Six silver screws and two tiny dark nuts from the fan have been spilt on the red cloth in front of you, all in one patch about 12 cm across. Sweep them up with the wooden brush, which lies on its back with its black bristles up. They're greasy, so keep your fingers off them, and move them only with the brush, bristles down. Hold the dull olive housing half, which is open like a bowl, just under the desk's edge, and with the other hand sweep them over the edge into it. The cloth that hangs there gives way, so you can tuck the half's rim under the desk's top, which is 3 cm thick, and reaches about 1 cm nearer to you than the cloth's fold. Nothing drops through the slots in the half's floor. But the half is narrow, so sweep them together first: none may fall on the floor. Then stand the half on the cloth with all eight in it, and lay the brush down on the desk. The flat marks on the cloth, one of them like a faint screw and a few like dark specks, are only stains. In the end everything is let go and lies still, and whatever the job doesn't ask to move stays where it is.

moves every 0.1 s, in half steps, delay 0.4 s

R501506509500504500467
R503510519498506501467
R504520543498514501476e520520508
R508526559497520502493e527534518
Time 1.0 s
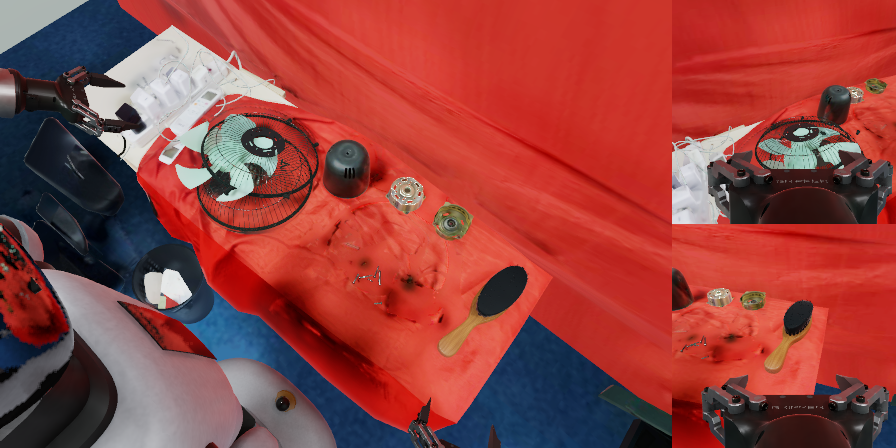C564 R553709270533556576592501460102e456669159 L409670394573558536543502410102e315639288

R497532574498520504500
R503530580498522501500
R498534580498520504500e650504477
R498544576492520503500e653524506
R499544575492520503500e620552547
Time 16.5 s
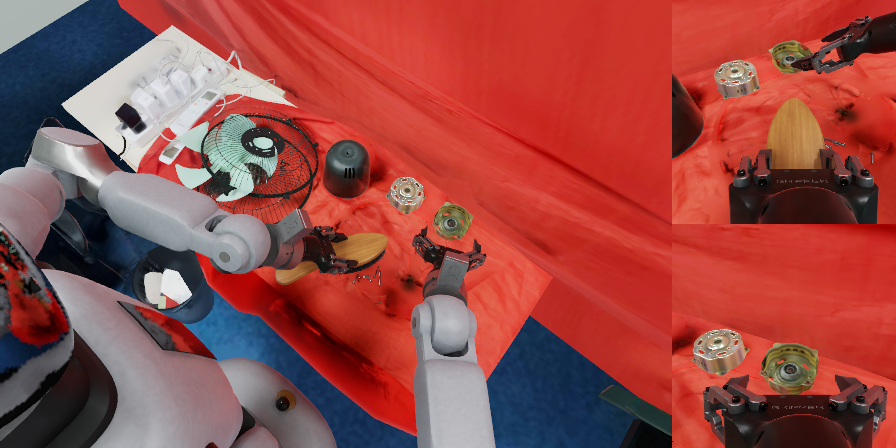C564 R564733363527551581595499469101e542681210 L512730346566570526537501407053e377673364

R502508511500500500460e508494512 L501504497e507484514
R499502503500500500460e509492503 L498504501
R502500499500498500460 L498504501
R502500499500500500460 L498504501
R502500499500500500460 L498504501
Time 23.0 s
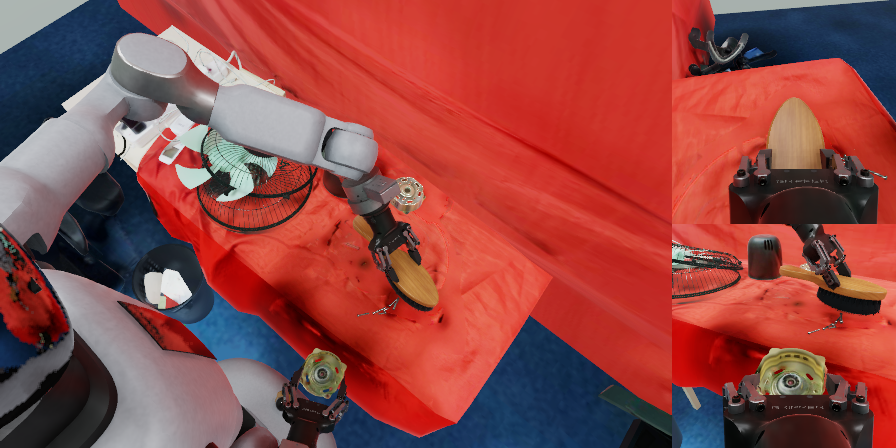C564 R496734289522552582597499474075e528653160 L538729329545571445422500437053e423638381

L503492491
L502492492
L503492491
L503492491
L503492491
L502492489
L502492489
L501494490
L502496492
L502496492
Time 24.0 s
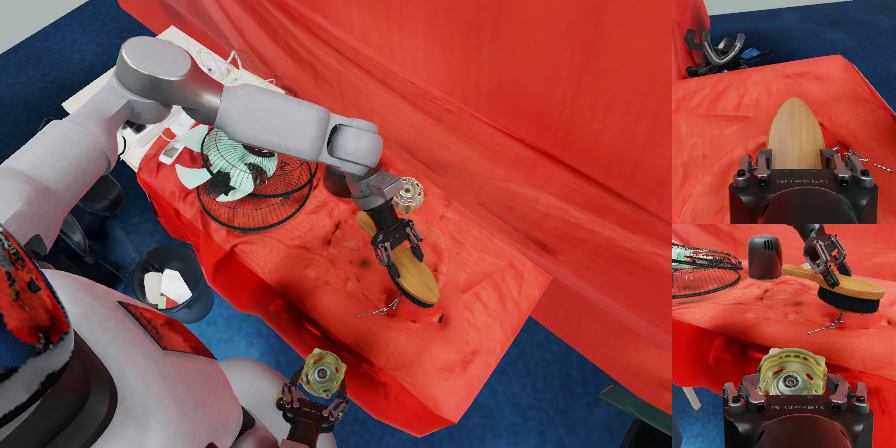C564 R496734289522552582597499474075e528653160 L539729331544571445421501439053e424639380

L502496492
L500494493
L500494493
L500496493
L501496494
L501496494
L501496494
L501494494
R501510502 L508498497
R501520502 L513504501
R502544499 L518514505
R502562499 L520522508
R503574498 L513522506
R504576499500502500490 L504522502
R508566502e468536502 L491512494
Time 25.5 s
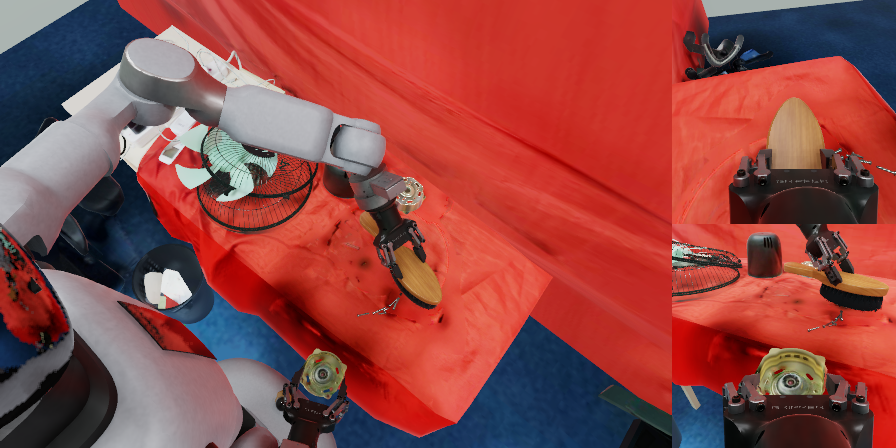C564 R496736289522552582597499474075e527655160 L540729331544570444420501440053e426640380

R512554507e473530503 L483504485
R523530516 L467504472
R527514523 L456504462
R530502528 L450504457e458514509
R529500529 L448504455e457518507
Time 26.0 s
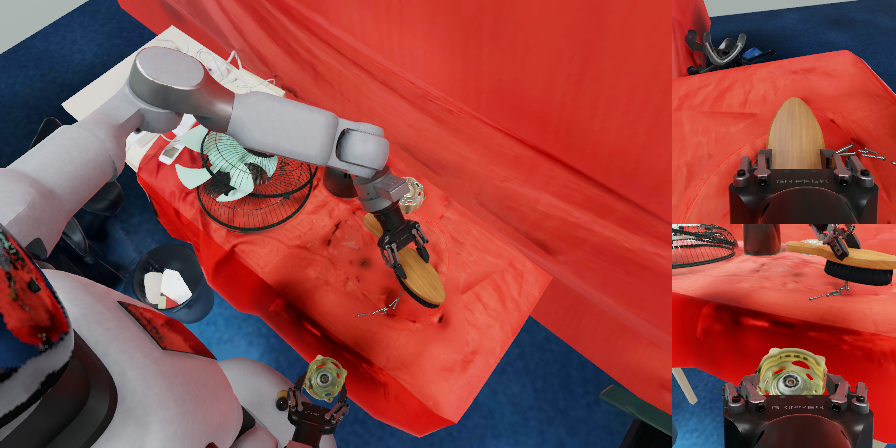C564 R497752290522552582597500474075e521662161 L542733332544570444421502439053e427642378

R523500523 L450504454
R517500518 L450504454
R508502509 L448504455
R503500505 L450504457
L458504463
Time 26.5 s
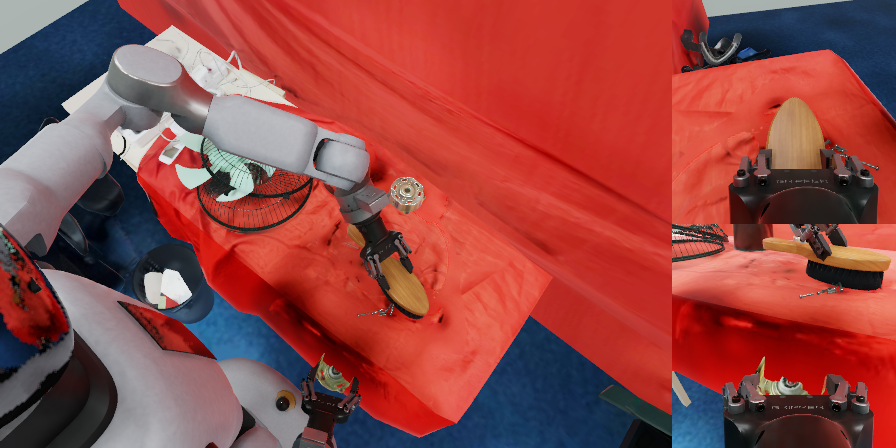C564 R503755295523552582596499474075e521665163 L532733325545570445421502439053e418644381

L467504472e476514499
L483492485e484510498
L493482493
L501472502500490500490
L504464509500480500490
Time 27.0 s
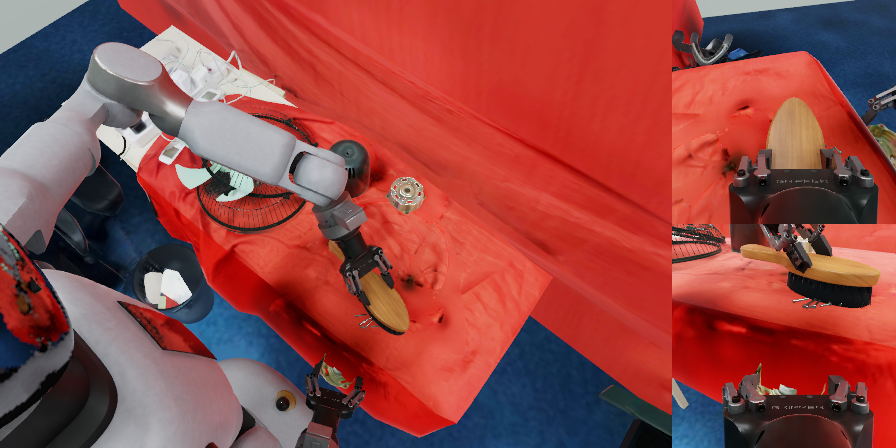C564 R505755296523552582596499474075e522666164 L523733317545570444421502439053e410644382

L493474504499468498490
L487488502499458498490
L473498496498456501490
L479490494499456498490
L482488495498456497490
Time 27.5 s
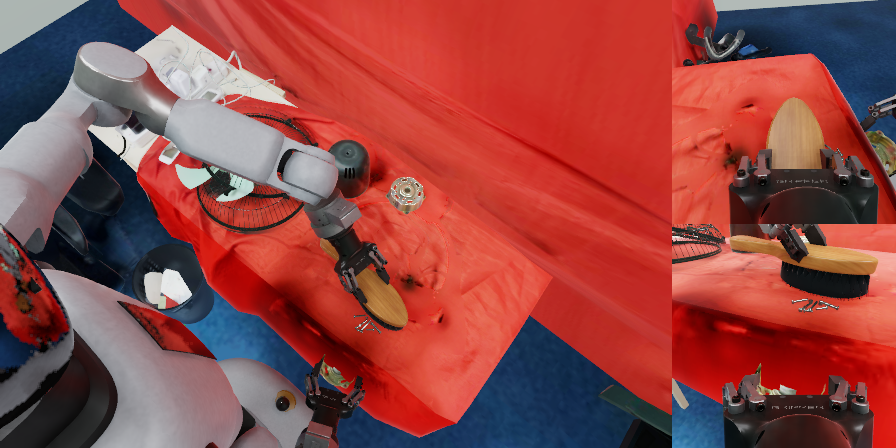C564 R505755296523552582596499474075e521666164 L522729319550571450429501430053e404645382

L479492494497456499490
L482492498497456499490
L482490498499456498490
L482492498499458498490e496526486
L485490496499460498490e509524489
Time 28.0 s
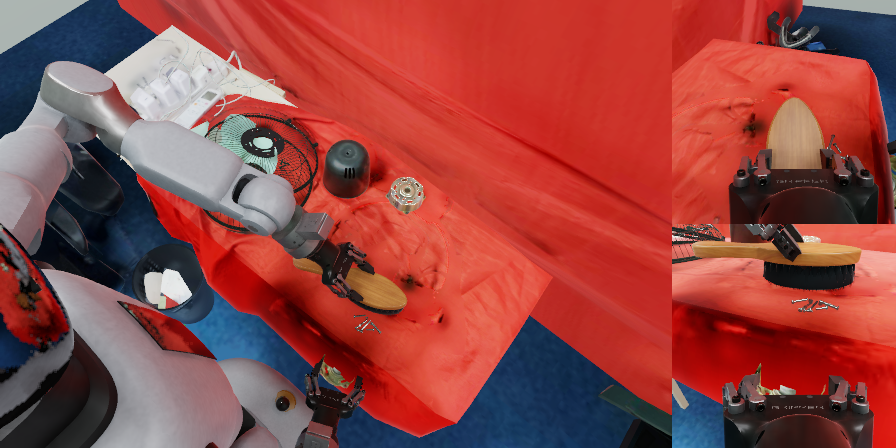C564 R505755296523552582596499474075e521666164 L518729323566571477466501406053e389652379

L489490495499472498490
L493492490499484498490
L501492497499492498490
L503494493e508494504
L502494496e506492506
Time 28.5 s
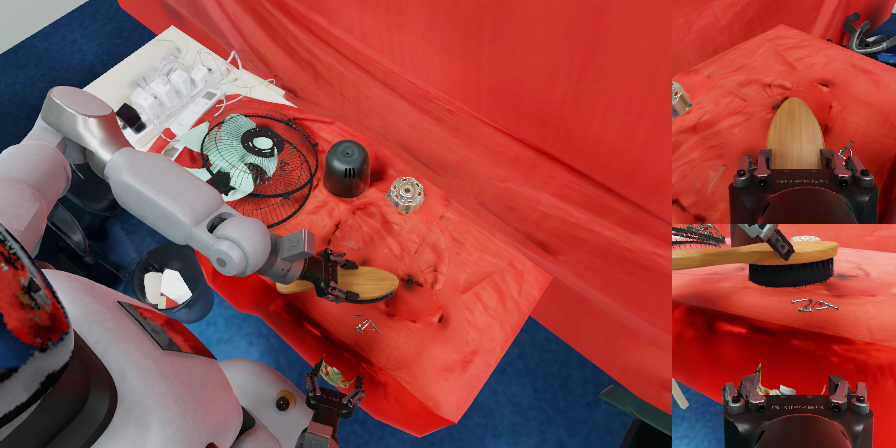C564 R505755296523552582596499474075e521666164 L514729327570571505506502400053e385660375

L501494497
L503494498
L503494498
L502494499
L502494499
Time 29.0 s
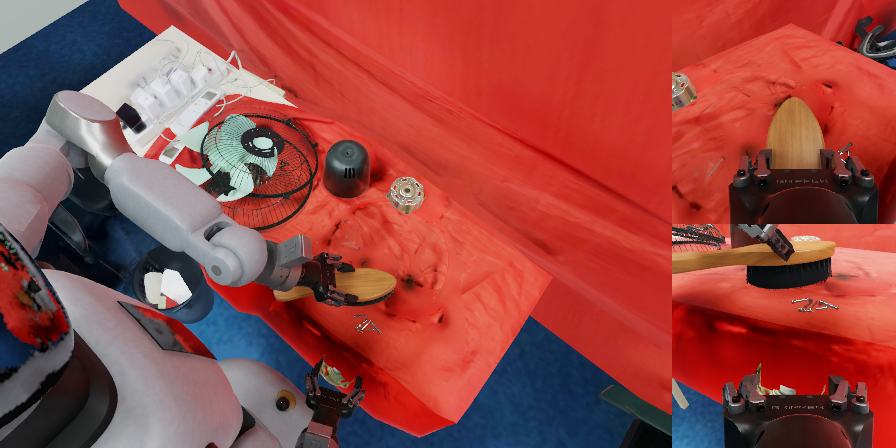C564 R505755296523552582596499474075e521666164 L513729326570571508511501401053e386662374

L503494498
L503494498
L503494498
L503494498
L503494498
L502496499
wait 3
R502500499 L502502499
L502508496
R503500498500502500490 L503520493
R502500496 L503530491e516500502
R504500495 L502530492e518498505
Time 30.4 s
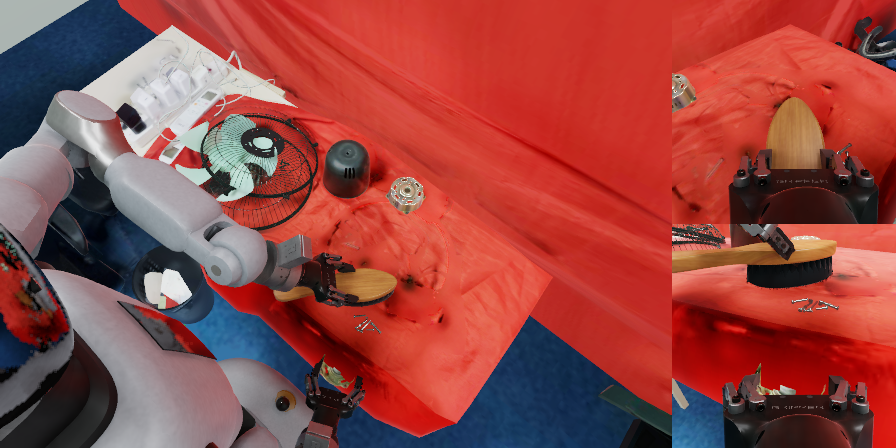C564 R505755296523552582596500474075e521666164 L514728326570571508511501401053e387662374

R504500495 L503522498
R506500494 L502512492
R504500495500502500490 L502506482
R502500496 L501504466
L500504452
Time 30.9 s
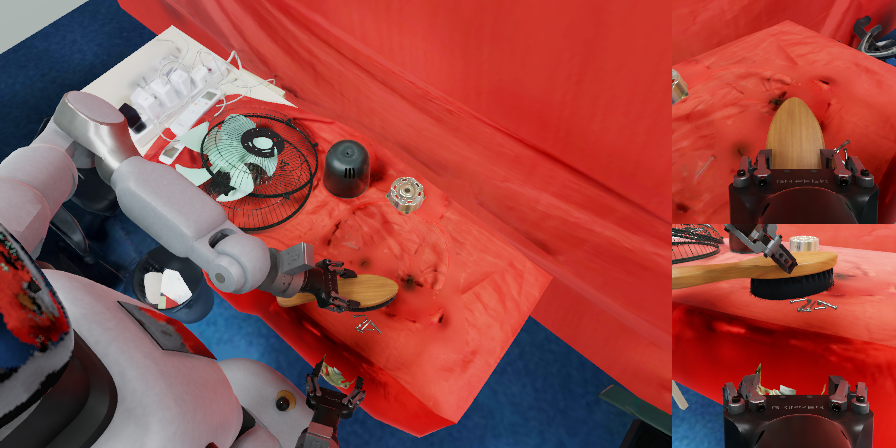C564 R505755296523552582596500473075e521666164 L515733324570571508511501401053e389663374

L501504447
L502504448e535518491
L500504450e535516491
L500506450
L499504462
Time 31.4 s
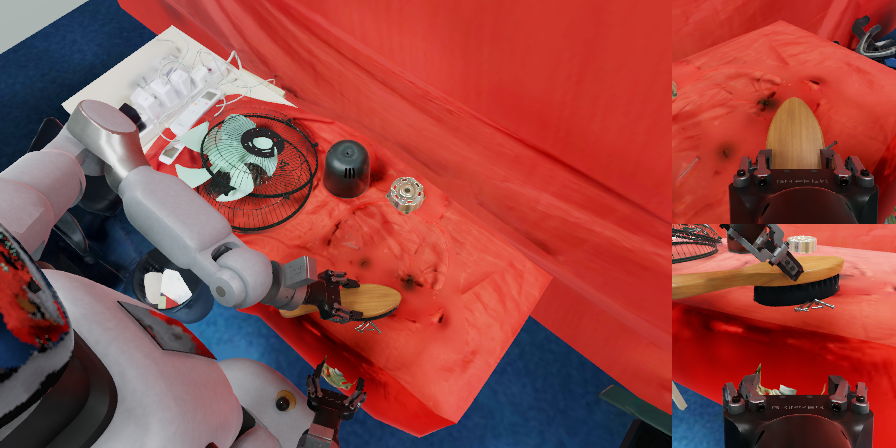C564 R506755296524552582596500472075e522665163 L516733318571570509511501401053e394666372

L497504473
L496502491
L497500495
hold
Le506492506
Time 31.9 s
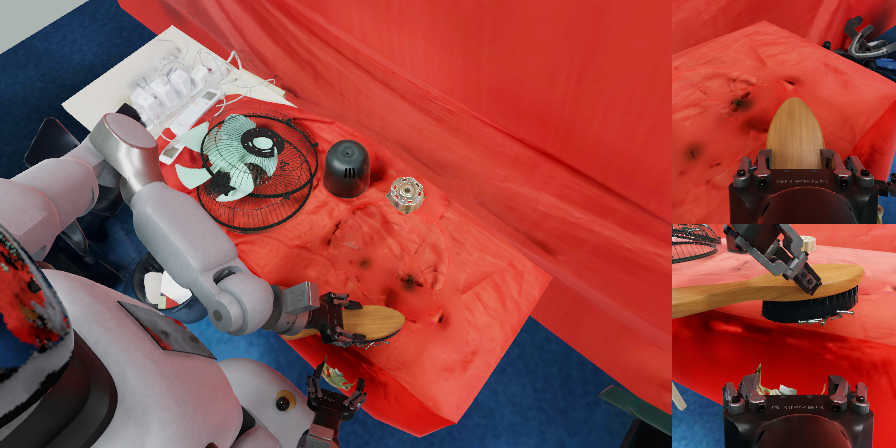C564 R506755295524552582596500472075e521665163 L517733308571570509511501401053e401670370

Le506492506
hold
hold
hold
L499502496
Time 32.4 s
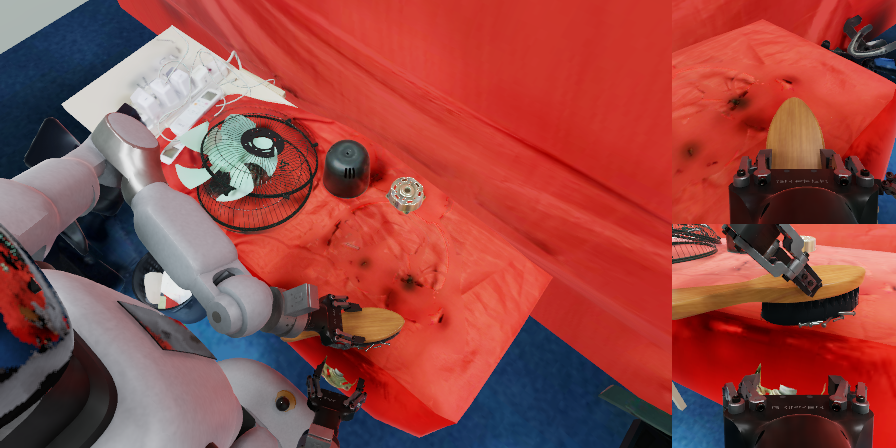C564 R506755295524552582596500472075e521665163 L517733307570571508511501401053e402670370

L501506490
L500506486
L499504484
L500504478
L499504474
R502500499 L499504474500502500490
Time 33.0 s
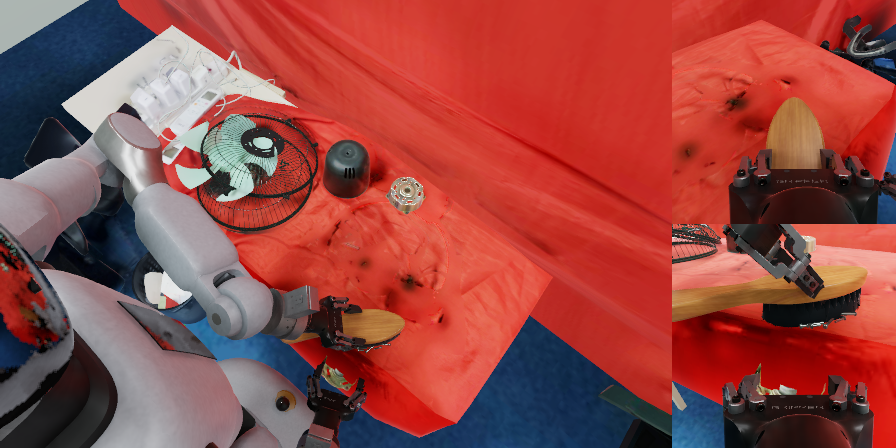C564 R506755295524552582596500472075e522665163 L517733306571570508511501401053e403670370

R503500498 L502506477
R509500492 L506504479500504500490e521502496
R514500488 L507504478e523498499
R518502483 L508504480501504502490
R520502480 L510504479501506502490
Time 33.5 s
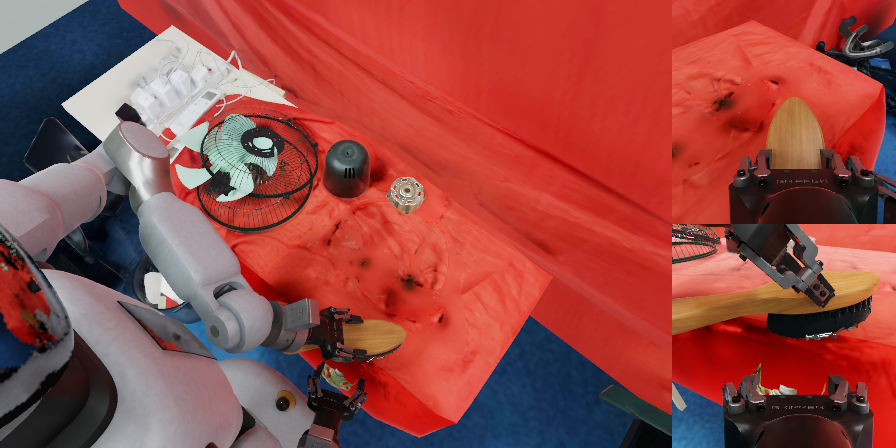C564 R506755295524552582596500472075e522665163 L517733300571570508510501401053e406673367

R523504477 L511504483501506502490
R525504476 L511504483500506500490
R525502476 L511504481500506500490
R523502477 L511504481500506500490
R522504478 L511504481498506501490
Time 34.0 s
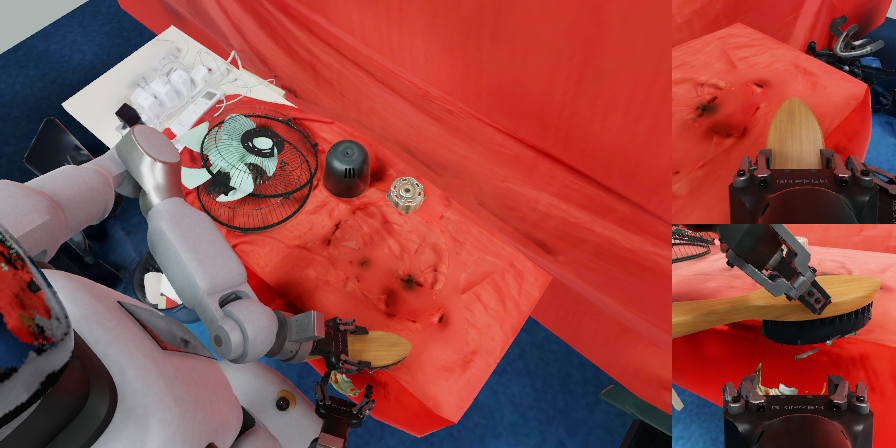C564 R510755292524552582596500472075e525661162 L520733295571570505506501400053e411674366

R523504477 L511504483501506502490
R523504477 L509504482501508502490e527486504
R522502478e504480492 L508504483500510500490e526480509
R520502480e503482493 L509504484500510500490
R522504478 L509504484501512502490
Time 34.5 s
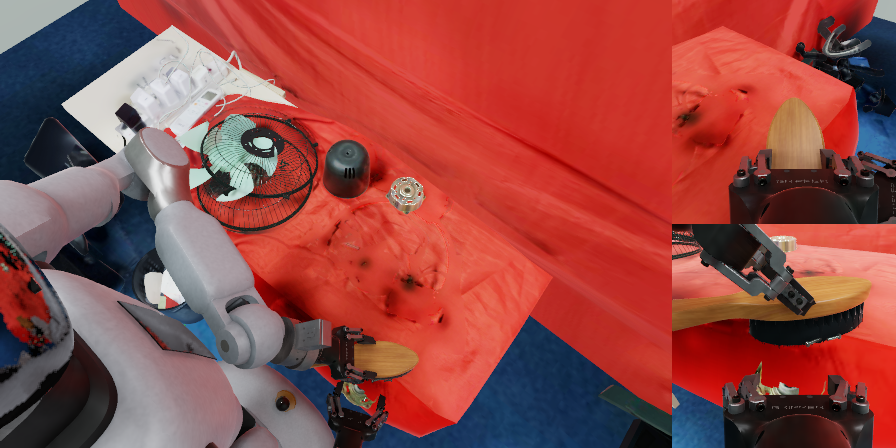C564 R516755286524552582596500472075e528655161 L523733290571570501501501400053e415674365

R522504478 L508504483501512502490
R522504478 L507504486500512500490
R520502480 L508504483500512500490e523476509
R521502481 L507504486501512502490e528474510
R521504481 L509504484501514502490
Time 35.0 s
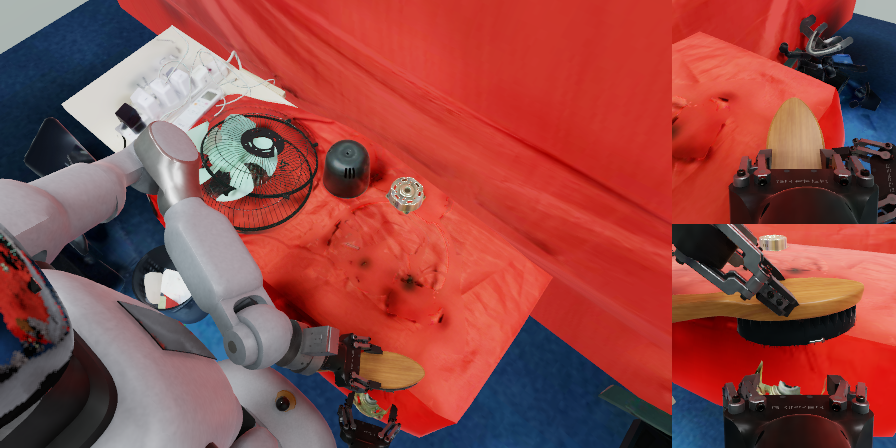C564 R522755281524552582596500472075e531649160 L525733285571570495492501400053e421670367

R522504478 L509504484500514500490
R522504478 L509504489500522500490
R520502480 L510504493503532501490e522442526
R521502481 L513504506503538501490e524424532
R520504480 L516502506503544501490
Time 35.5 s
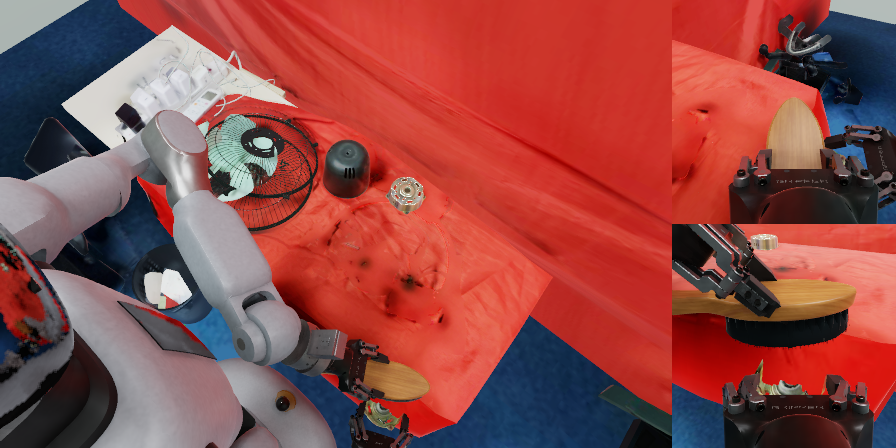C564 R527755277524551582596500472075e533644160 L527733280570570486480500402053e425664369

R522504478 L516504509503544501490
R522504478 L518506509502544499490
R523502480 L518506505502544499490
R521502481 L517506508504544499490
R516502484 L516504506503532501490
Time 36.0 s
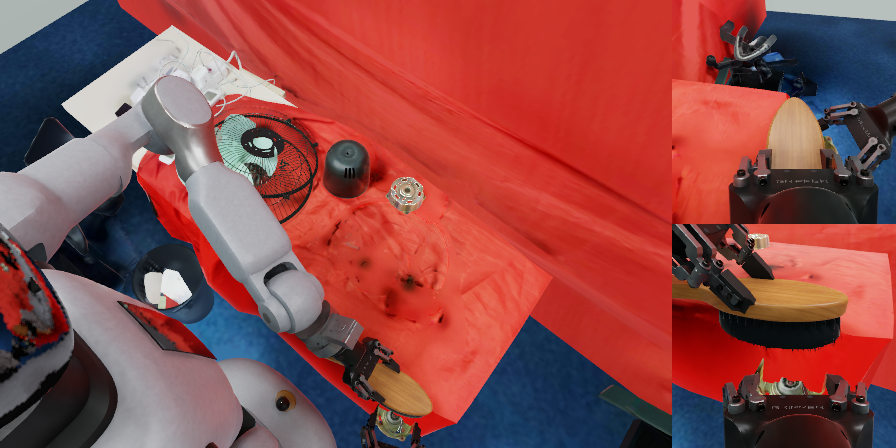C564 R533755272524551582596500472075e536640161 L528733276560570462447500415053e431650374

R511502488 L515504512503520501490
R506502494e493500493 L509496511502510499490e500502500
R502502496e490502492 L510484515e489506505
L504478538498490501490
R497504499 L499476560498486501490
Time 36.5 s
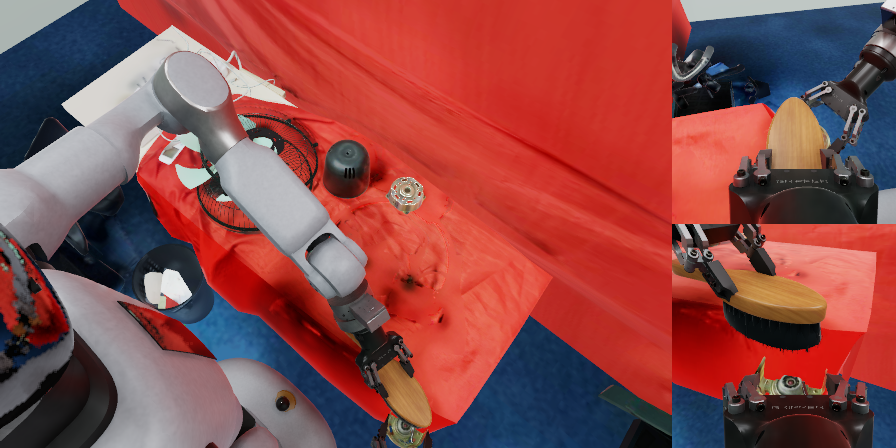C564 R537755268524552582596500472075e538636161 L530733275543570443420500440053e439638374

L493486594500478500490
L485492608500472500490
L478498615500470500490e400506530
L478494611500470500490e402510522
L477496606498470501490
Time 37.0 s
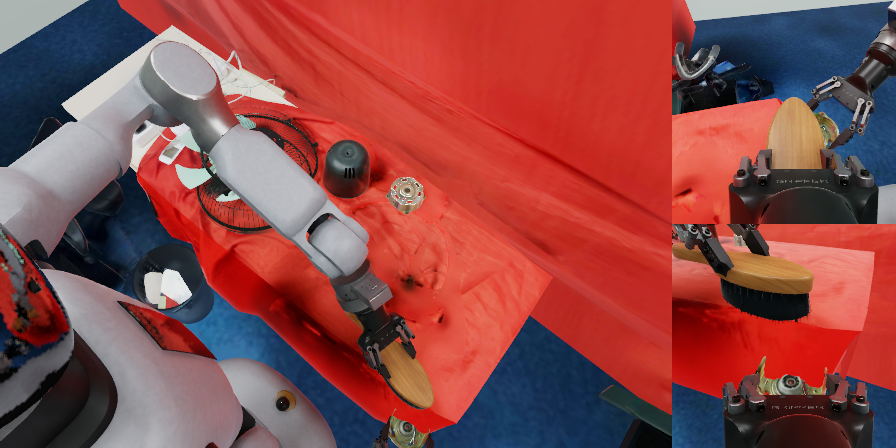C564 R538755267524552582596500472075e537636160 L531729285545570445423501437053e433637377

L480496600498474501490
L487498574500480500490
L493498548499486498490
L497496517
L499500506
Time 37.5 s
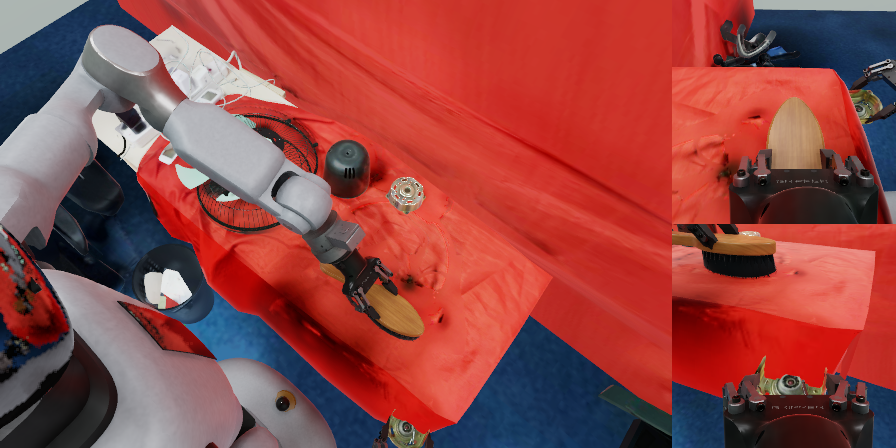C564 R538755267524552582596500472075e537636160 L527728314558571460442501418053e411636384

hold
hold
R491500489
R482500481
R470498465
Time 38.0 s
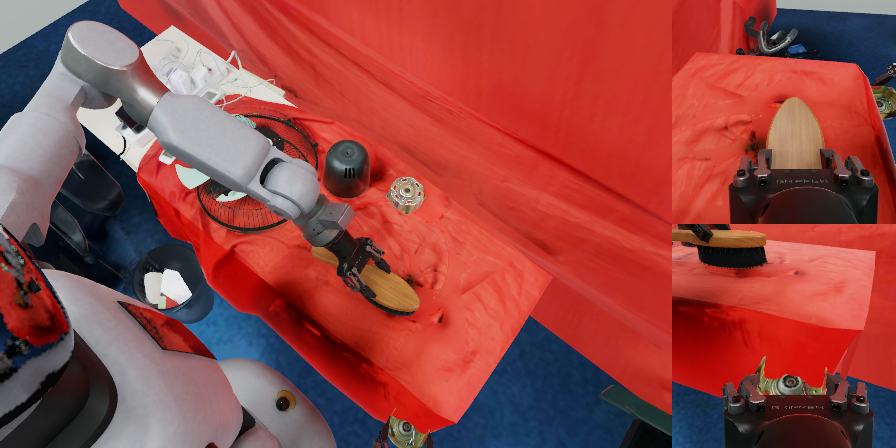C564 R538755267524552582596500472075e537636160 L525728323561570464449501414053e404636385

R462492458
R465470468
R472448483
R481428503
R482422509
R495430525 Le507488503
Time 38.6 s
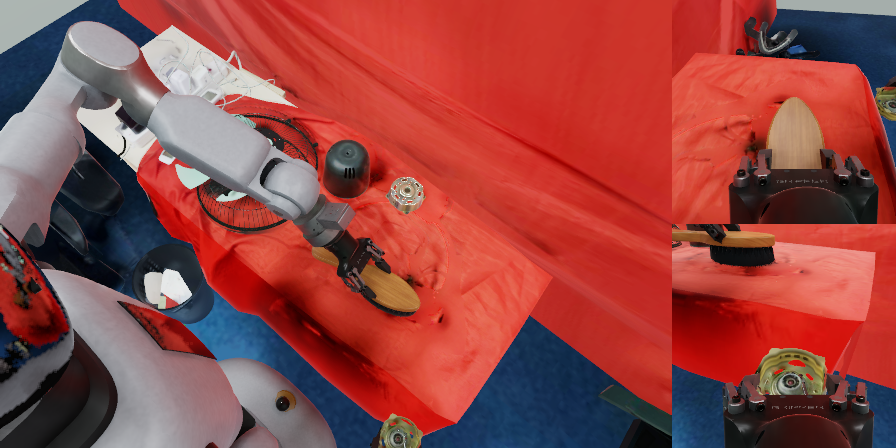C564 R532753261525551582596499472075e538632161 L525728323561570464449501414053e404636385

R503446534 Le507488503
R526466550
R540482564
R550488575
R554492577
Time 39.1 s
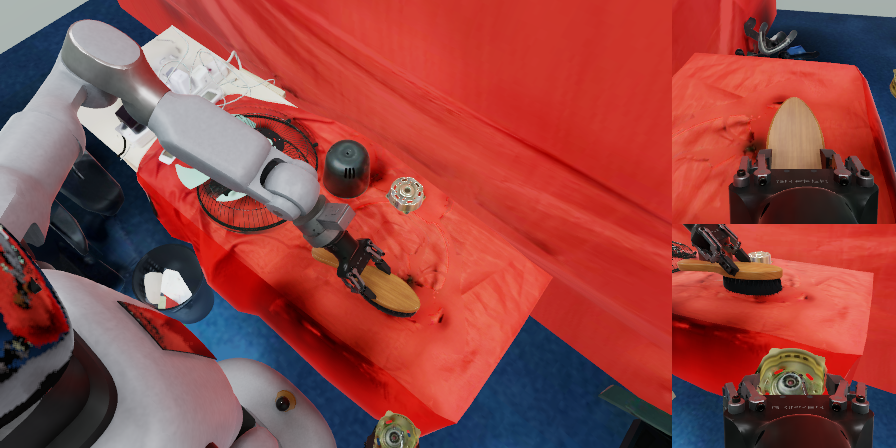C564 R530737263524552582596500472075e546619167 L525728323561570464449500414053e405635385

R555494576
R557496575
R550500565 L498506501
R543504553 L498512501
R527516530e464564478 L498522501
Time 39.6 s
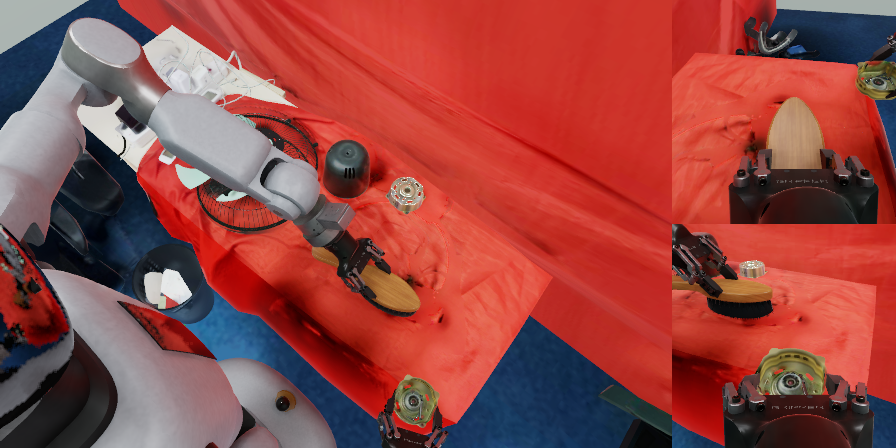C564 R540735279523553582596500472075e545621167 L525728323561570464449500414053e405634385

R516522516e465558480 L499528498
R508524502 L499524498
R504516499 L497516499
R502508499 L499508498
R499506498 L498506497
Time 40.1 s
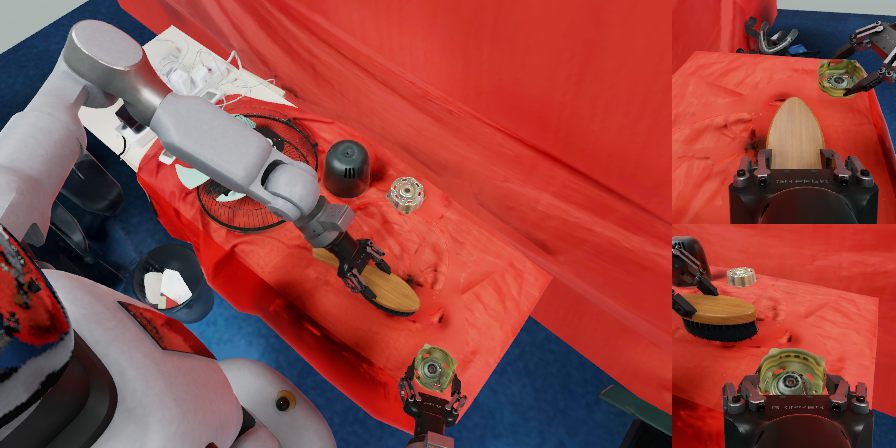C564 R549737292524552582596500473075e539634162 L526730323562570464449501414053e405635385

R498506497 L498504497
R498506497 L498504497
R497506495 L499502498
R497506495
R497504495
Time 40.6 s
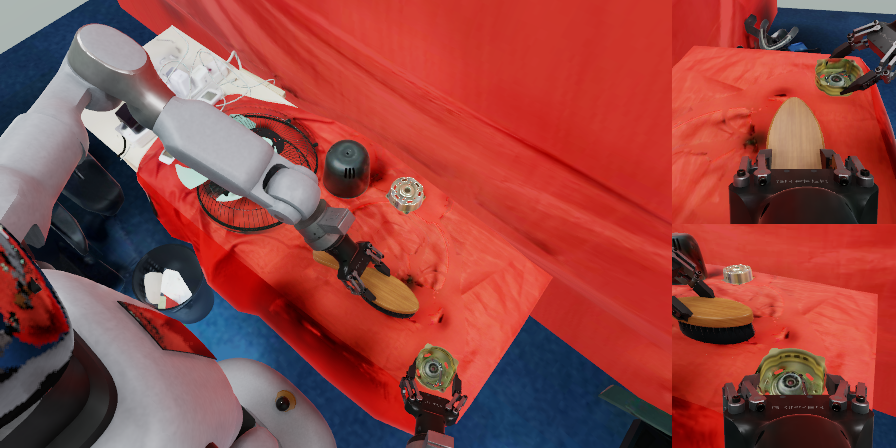C564 R550739293524551582596500472075e536639161 L526733323562570464449501414053e406637384

R497504495
R497506495
R498506497
R498506497
R498506497
R498506494
R498506494498500501527 L499500498500500500530
R498504494498500501527 L500500500500500500530
R499504496497500499524 L500500500500500500526
R499502498499500498508 L499500498500500500509
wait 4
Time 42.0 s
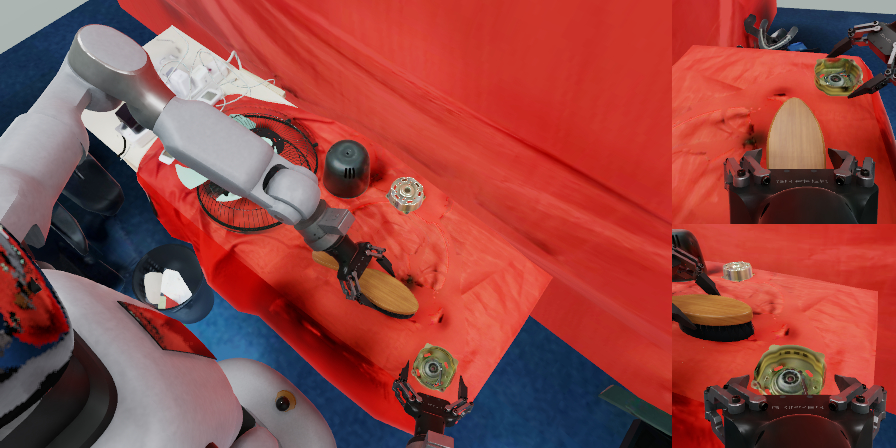C564 R550740292524552582596499472100e536639161 L526733323561570464449501414080e406637384

R497494495 L495496503
R496488491 L490492507
R494476477 L481478515
R492466467 L473464518
R484454458 L468448521
R480446451 L464436519
R476448453 L469434518
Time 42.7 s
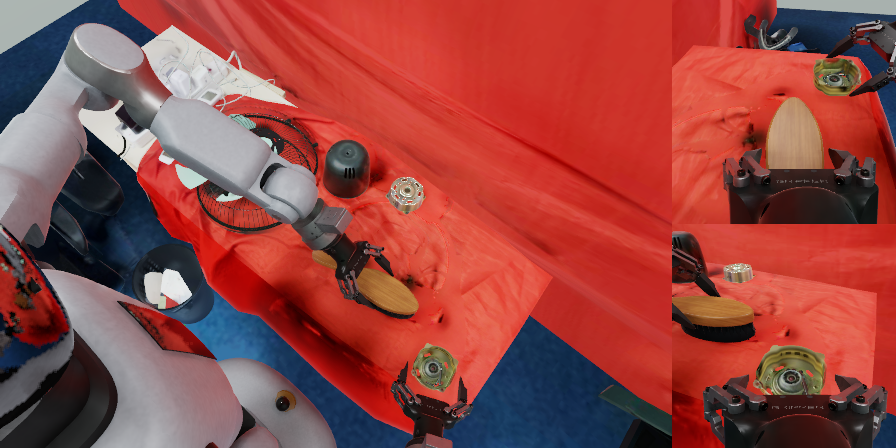C564 R549738291525551582596499471101e538634162 L524732324562570464449500414081e404636385

R478454457 L474440512
R485468469 L483458507e467488498
R492480481 L489474505e479494497
R497490492e496484501 L494490502
Re493498490 L497496499
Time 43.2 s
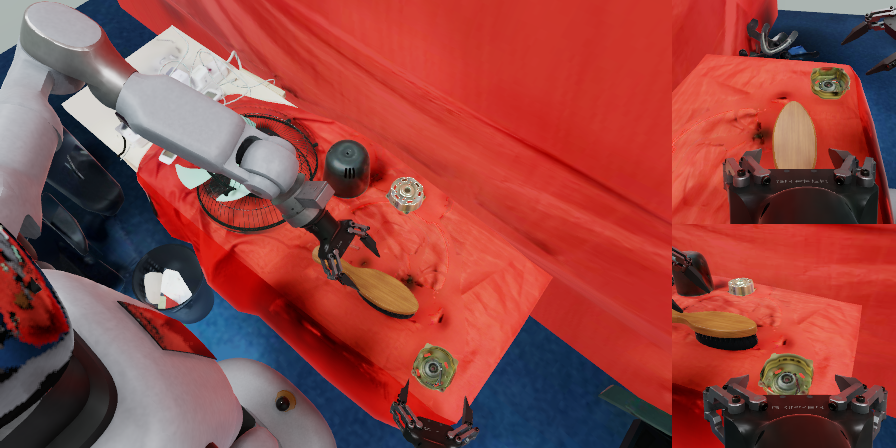C564 R547725280525551582596499471101e551608175 L516718329561570464449501414081e393628386

hold
hold
hold
hold
hold
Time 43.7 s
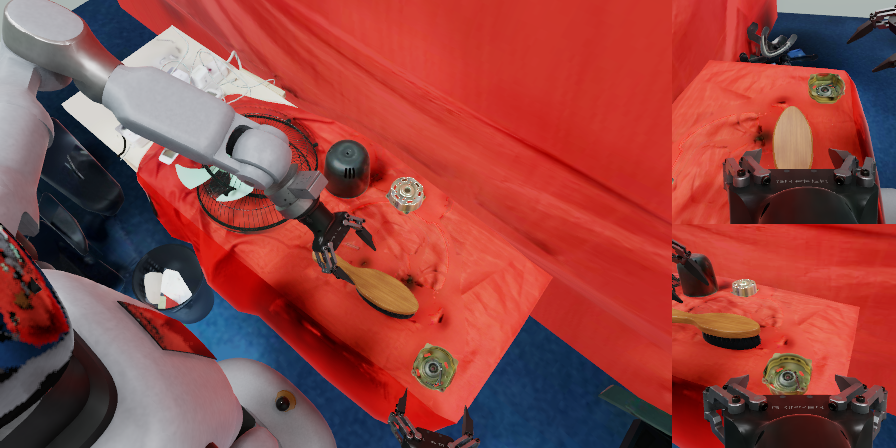C564 R546721277525552582596499472101e553599181 L514714330562570464449501414081e388626385

hold
hold
hold
hold
hold
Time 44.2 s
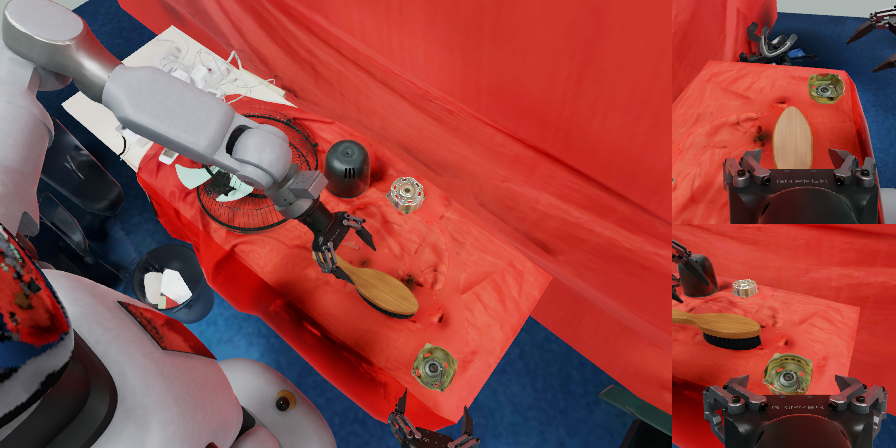C564 R546721277525552582596499472101e553599181 L514713330562570464449501414081e388626385

hold
hold
hold
hold
hold
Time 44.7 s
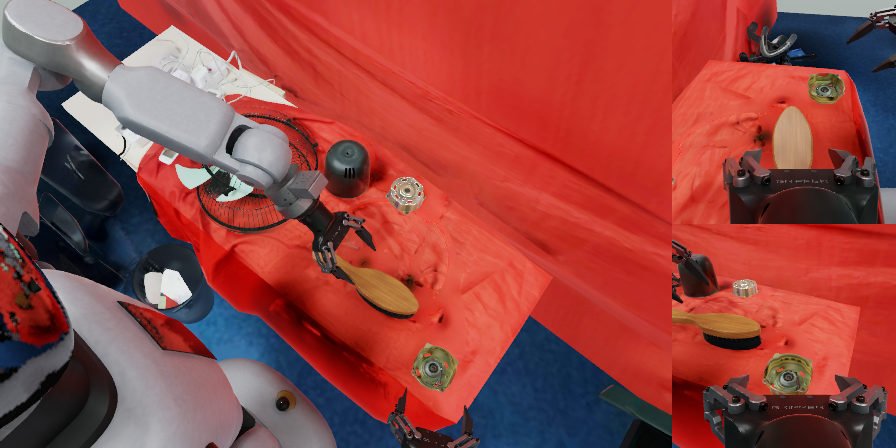C564 R545721277525552582596499472101e553599181 L514713330562570464449501414081e388626385

hold
hold
hold
hold
hold
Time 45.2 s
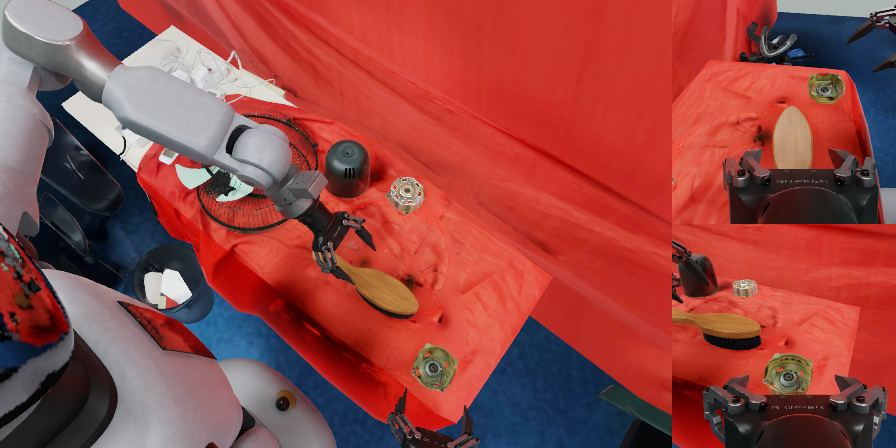C564 R545721277525552582596499472101e553599181 L514713330562570464449501414081e388626385

done
